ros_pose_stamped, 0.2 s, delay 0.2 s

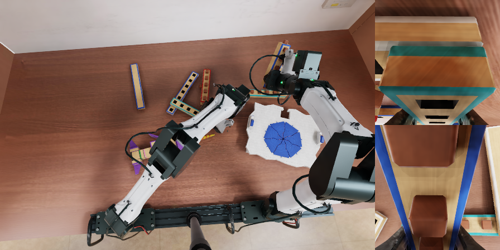R 461 -306 125, 64 7 -77, -13 -97 -20, 31. L 369 -37 30, 28 43 -86, -83 55 1, 31. Camera 72 31 786, 32 -2 -95, -7 -100 0
right_pose: {position: {x: 0.4613, y: -0.3062, z: 0.1254}, orientation: {x: -0.936, y: 0.093, z: -0.333, w: 0.072}}
right_gripper: {position: 0.0311}
left_pose: {position: {x: 0.3694, y: -0.0370, z: 0.0297}, orientation: {x: -0.454, y: 0.850, z: 0.129, w: 0.232}}
left_gripper: {position: 0.0311}

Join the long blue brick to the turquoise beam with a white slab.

right_pose: {position: {x: 0.4630, y: -0.3054, z: 0.1313}, orientation: {x: -0.934, y: 0.089, z: -0.339, w: 0.075}}
right_gripper: {position: 0.0000}
left_pose: {position: {x: 0.3701, y: -0.0373, z: 0.0296}, orientation: {x: -0.454, y: 0.850, z: 0.130, w: 0.233}}
left_gripper: {position: 0.0464}
